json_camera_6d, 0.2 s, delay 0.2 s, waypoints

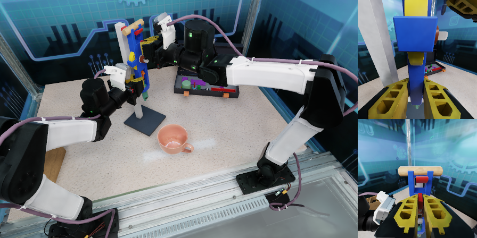R -104 -224 609, -86 -39 33, 51 -67 54, 7. L -142 -139 703, 51 -65 56, 86 38 -33, 22. Camera 694, 0 -66 -75
{"right": {"position": [-0.104, -0.224, 0.609], "rotation": [-0.010, -0.632, -0.775, 0.507, -0.671, 0.541], "gripper": 0.007}, "left": {"position": [-0.142, -0.139, 0.703], "rotation": [-0.003, -0.651, -0.759, 0.861, 0.385, -0.333], "gripper": 0.022}}

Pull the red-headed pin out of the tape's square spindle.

{"right": {"position": [-0.084, -0.213, 0.606], "rotation": [-0.019, -0.634, -0.773, 0.508, -0.672, 0.539], "gripper": 0.000}, "left": {"position": [-0.142, -0.139, 0.703], "rotation": [-0.007, -0.652, -0.758, 0.860, 0.382, -0.337], "gripper": 0.000}}
